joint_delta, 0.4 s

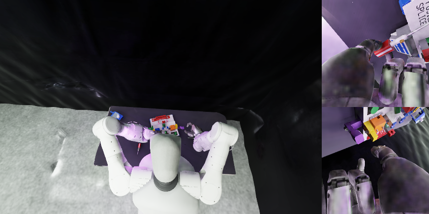R joints 128 -16 -88 114 27 -60 40, 461 -169 150, 37 60 -71, -86 51 -2, 26, tips -39 -77 198, -35 -109 197, -18 -75 99, 1 -78 91, 19 -87 80. L joints 127 -28 -62 116 -101 -14 -2, 319 48 113, -1 -4 -100, 49 -87 3, 16, tips -40 84 194, -40 109 195, -17 75 101, 3 76 93, 21 82 84. Camera -86 36 1324, 53 2 -85, 8 -100 2

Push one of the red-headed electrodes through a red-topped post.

R500500500500500500500501t500500500i500501500 L485533527495509509493496t500500500
